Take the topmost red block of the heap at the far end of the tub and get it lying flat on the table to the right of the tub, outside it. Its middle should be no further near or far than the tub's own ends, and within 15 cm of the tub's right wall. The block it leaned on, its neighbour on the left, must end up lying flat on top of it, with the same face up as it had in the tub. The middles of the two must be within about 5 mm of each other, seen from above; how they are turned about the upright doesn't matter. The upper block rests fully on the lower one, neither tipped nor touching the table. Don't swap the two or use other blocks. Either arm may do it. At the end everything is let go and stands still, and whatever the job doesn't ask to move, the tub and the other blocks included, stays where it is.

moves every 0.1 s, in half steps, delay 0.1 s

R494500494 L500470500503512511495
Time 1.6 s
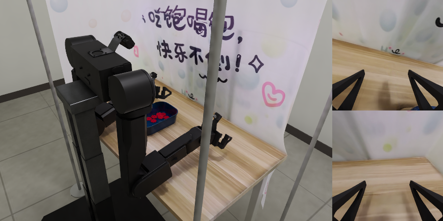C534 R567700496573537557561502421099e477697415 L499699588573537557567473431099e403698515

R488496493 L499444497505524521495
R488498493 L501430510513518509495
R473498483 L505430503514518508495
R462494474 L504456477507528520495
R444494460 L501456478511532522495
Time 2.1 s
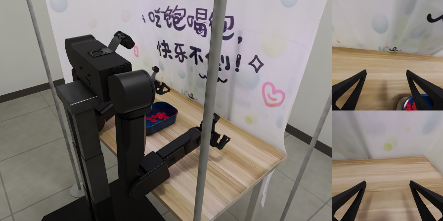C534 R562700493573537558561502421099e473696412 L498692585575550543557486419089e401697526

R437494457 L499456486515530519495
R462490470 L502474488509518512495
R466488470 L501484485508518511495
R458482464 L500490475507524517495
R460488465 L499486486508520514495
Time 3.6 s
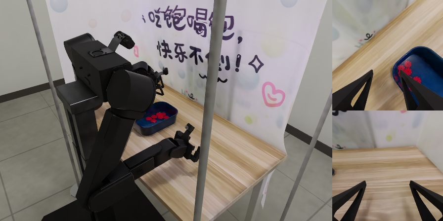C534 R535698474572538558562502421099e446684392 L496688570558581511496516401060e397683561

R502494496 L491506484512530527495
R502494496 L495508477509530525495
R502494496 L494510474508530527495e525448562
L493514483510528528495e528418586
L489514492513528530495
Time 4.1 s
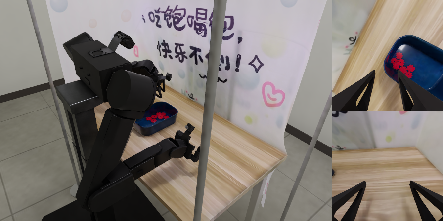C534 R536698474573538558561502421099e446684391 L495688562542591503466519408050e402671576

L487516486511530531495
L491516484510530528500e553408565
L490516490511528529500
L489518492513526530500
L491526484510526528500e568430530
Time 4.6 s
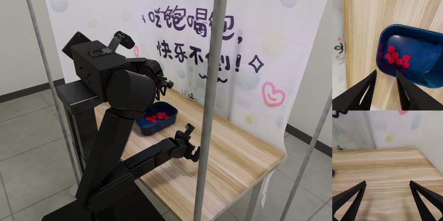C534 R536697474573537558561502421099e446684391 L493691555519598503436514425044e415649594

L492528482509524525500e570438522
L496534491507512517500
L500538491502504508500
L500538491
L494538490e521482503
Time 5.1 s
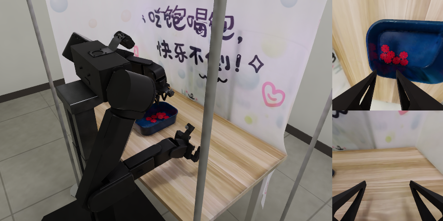C534 R536697474573537558561502421099e446684391 L493697553509599506427511433044e425640597

L497532494e526470507
L499518506504500505500
L502516505
L498522499e519482503
L500522496e526476503
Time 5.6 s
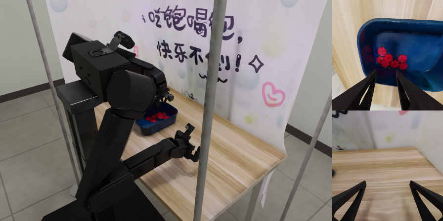C534 R536697474573537558561502421099e446684391 L492702551508600504427509432044e428637598

L501512503
L502508501
L499508502
L499506502
L499506502
L499506502
L500504500
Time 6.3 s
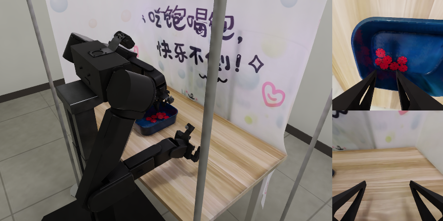C534 R536697474573537558561502421099e446684391 L492704551507600506427509432044e431635598

hold
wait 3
L502520501
L504538502
L502544505
L495540502e514502496
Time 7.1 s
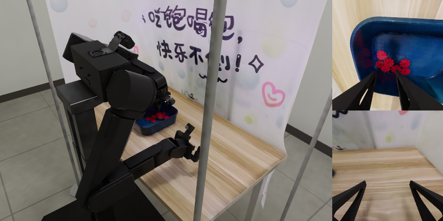C534 R536697474573537558561502421099e446684391 L494708551508600506427509432044e432636597

L496530503e514494499
L499520506
L508512507501502498500
L504514505
L501514503
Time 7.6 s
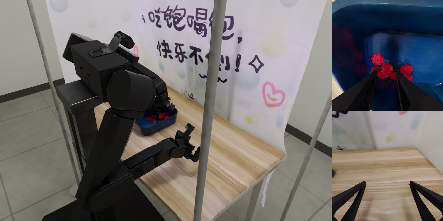C534 R536697474573537558561502421099e446684391 L493714552507600505427508432044e434637597

L499516502
L497516501
L496512500e507496499
L495508497e507496499
hold
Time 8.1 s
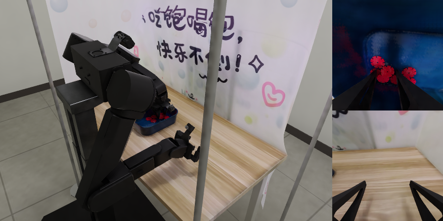C534 R536697474573537558561502421099e446684391 L492717551506600505426508433044e435637596

L505494503
L504496502
L504496502
L504496502
hold
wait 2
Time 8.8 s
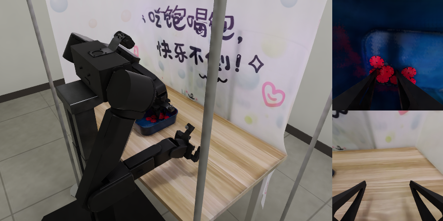C534 R536697474573537558561502421099e446684391 L493717552507600505426508433044e435637596

hold
L500500500500498500500
L502502501
L500508500
L500512500
L498512499
L498506499
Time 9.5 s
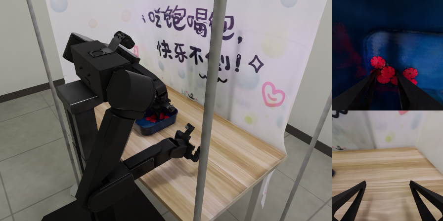C534 R536697474573537558561502421099e446684391 L494717552507600505427509432044e435637596

L498506499
L498506499
L498506499
L496504498
L496504498
L496504498
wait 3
L500500500500498500495
L500500500500498500495
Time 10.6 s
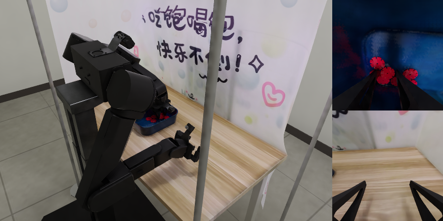C534 R536697474573537558561502421099e446684391 L493718552507600505427509432043e436637596

L498502499500500500495
L498502499500500500495
L500500500500500500495
L500500500500500500495
L500500500500500500495
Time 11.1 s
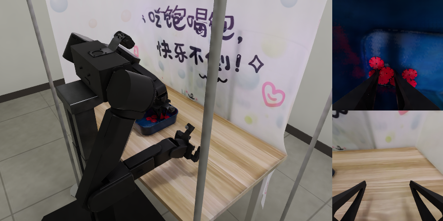C534 R536697474573537558561502421099e446684391 L493718552507600505427509432032e435638596

L500500500500500500495
L500500500500500500495
L500500500500500500495
L500500500500500500495
L500500500500500500508
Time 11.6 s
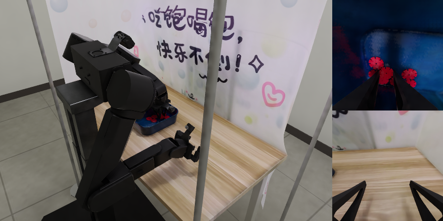C534 R536697474573537558561502421099e446684391 L493718552507600505427509432030e435638596

hold
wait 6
L501494498
L504488497
L506474494
L509462491
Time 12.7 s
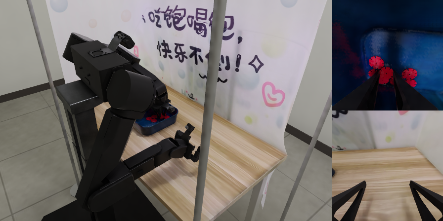C534 R536697474573537558561502421099e446684391 L492718552505600506428508431030e436637596

L513466493
L513474493498502495500
L507484495
L506486494
L506486494
L506486494
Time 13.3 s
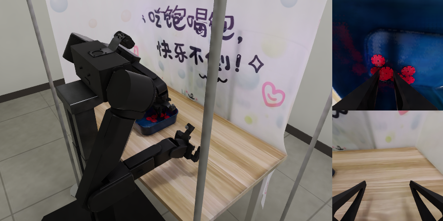C534 R536697474573537558561502421099e446684391 L493715552505600506428508431030e436636596

L506488497
L503492499
hold
hold
hold
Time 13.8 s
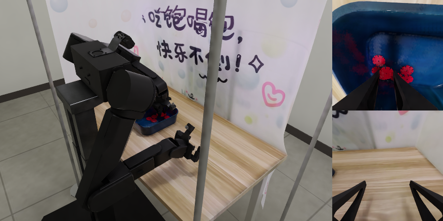C534 R536697474573537558561502421099e446684391 L494714551507600505428508431030e436635597

hold
L508462490498498499500
L515424481496494498500
L536408463494494494500
L544418449491492495500
L551456437491494495500e566478484
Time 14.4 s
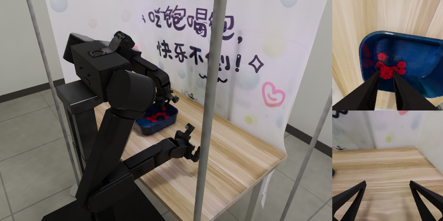C534 R536697474573537558561502421099e446684391 L499699546505600502434505425030e440632597

L553480433491496495500e576480478
L544496449496496498500
L542510448496494500500
L544516449495492502500e565504465
L546522450494490503500e566500463
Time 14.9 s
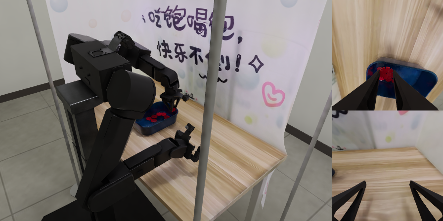C534 R536697474573537558561502421099e446684391 L511694530510599494438501421030e454630591

L539540467501494503500
L537558474
L527564480503496504500
L510574485501496507500e530524471
L507568495e521518478
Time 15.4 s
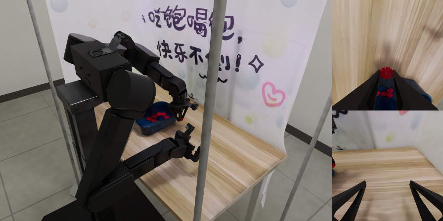C534 R536697474573537558561502421099e446684391 L519702522511599492440500420030e465633584

L503562506504496505500
L504554502
L498550499
L498544499
L498536504
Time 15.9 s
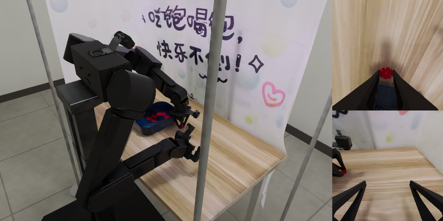C534 R536697474573537558561502421099e446684391 L520712521510599492441500419030e467637580

L495534504
L495534502
L496534500
L497534501
L496528503
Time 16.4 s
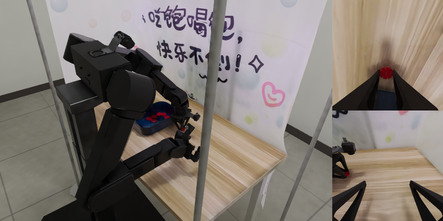C534 R536697474573537558561502421099e446684391 L521715520510599492441500419030e468639579

L495524504
L494518503
L495518502
L495518502
L495518502
L495514502
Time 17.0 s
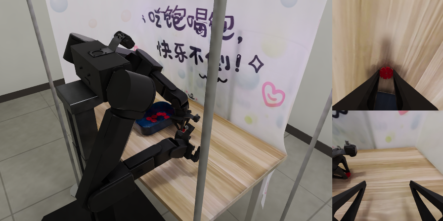C534 R536697474573537558561502421099e446684391 L520717521510599493441500419030e468639579

L499506502
hold
hold
hold
L498502499500500500514
L500502500500500500509
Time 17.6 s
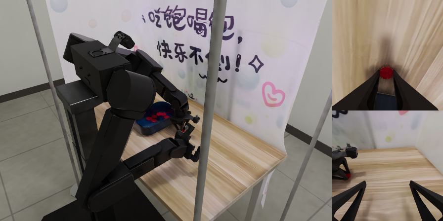C534 R536697474573537558561502421099e446684391 L520718521509599494441500419035e468640578

hold
hold
hold
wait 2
L499464502
L496428503502502501500
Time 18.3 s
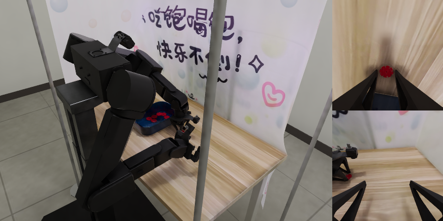C534 R536697474573537558561502421099e446684391 L519718521508600495442500419039e468638579

L498392508504504500500
L499370515507504499500
L483404536507502499500
L467440548505504498500
L456462556505502503500e466434541
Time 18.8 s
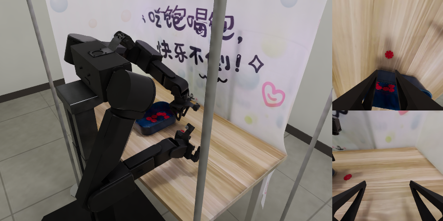C534 R536697474573537558561502421099e446684391 L516698527505600501440504420039e467627584

L455476557505502503500e469434536
L462480566512504500500
L450496566508502502500
L444512561507502504500
L450516557505502503500e459474525
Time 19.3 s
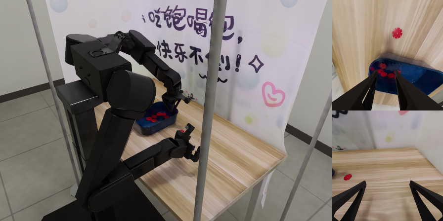C534 R536697474573537558561502421099e446684391 L506697542501600507439506421039e458618592

L456518551505502503500e466474520
L461526550
L468538537
L468544530
L473532520
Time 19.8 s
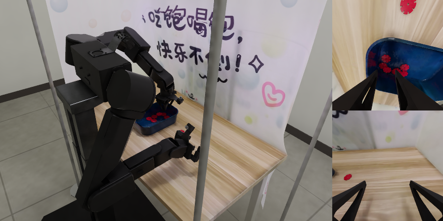C534 R536697474573537558561502421099e446684391 L499704550502600509437508423039e452617595

L482526524
L489524524
L485528524
L484524521
L489516519e476520507
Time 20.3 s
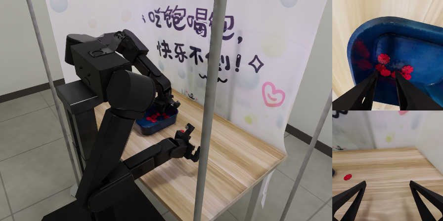C534 R536697474573537558561502421099e446684391 L496712553501600509437507423039e450621596

L489514519e476520507
L491514513497494501500
L498508517
L499508518
L496508516
